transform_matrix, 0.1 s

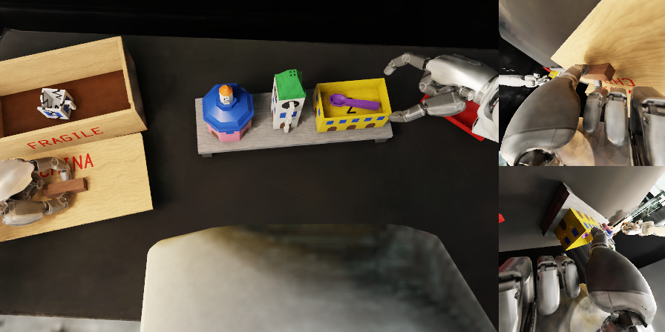R 538 -216 100, -4 59 -80, -100 -2 3, 80, tips -66 -44 202, -66 -139 202, -28 -75 100, -8 -78 93, 10 -86 82. L 333 370 83, 16 -48 -86, 95 31 0, 17, tips -45 82 193, -44 109 194, -26 77 97, -6 79 93, 13 86 84. Camera 175 37 783, 30 2 -96, 6 -100 0
right matrix: 0.000 -0.999 -0.038 0.538 -0.804 -0.023 0.595 -0.216 -0.595 0.031 -0.803 0.100; gripper: 0.080; thumb: -0.066 -0.044 0.202; index: -0.066 -0.139 0.202; middle: -0.028 -0.075 0.100; ring: -0.008 -0.078 0.093; little: 0.010 -0.086 0.082
left matrix: -0.266 0.951 0.157 0.333 0.819 0.309 -0.483 0.370 -0.508 0.001 -0.861 0.083; gripper: 0.017; thumb: -0.045 0.082 0.193; index: -0.044 0.109 0.194; middle: -0.026 0.077 0.097; ring: -0.006 0.079 0.093; little: 0.013 0.086 0.084

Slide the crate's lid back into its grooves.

right matrix: -0.144 -0.989 0.031 0.542 -0.855 0.140 0.499 -0.260 -0.498 0.045 -0.866 0.093; gripper: 0.095; thumb: -0.068 -0.037 0.200; index: -0.069 -0.146 0.201
left matrix: -0.263 0.950 0.170 0.335 0.821 0.313 -0.478 0.372 -0.507 0.014 -0.862 0.123; gripper: 0.000; index: -0.044 0.109 0.193
